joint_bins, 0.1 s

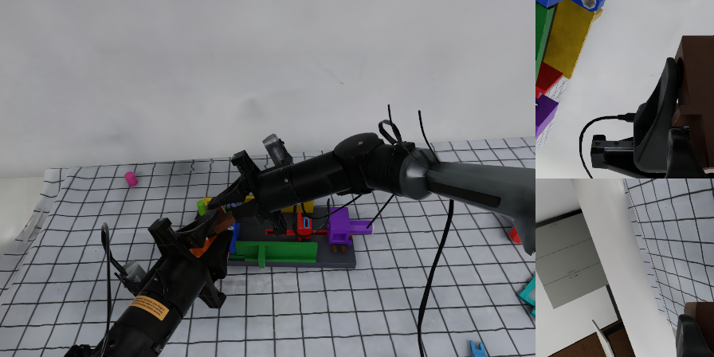R joints 36 119 -86 80 48 -1, 347 122 173, 3 90 -43, -30 -41 -86, 22. L joints -43 78 -14 -26 -55 -106, 297 123 192, 91 -38 -14, 30 40 87, 32. Camera 24 39 577, 69 2 -72, -1 -100 -4

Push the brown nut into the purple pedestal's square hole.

128 128 127 127 128 129 0 128 128 128 128 129 128 0
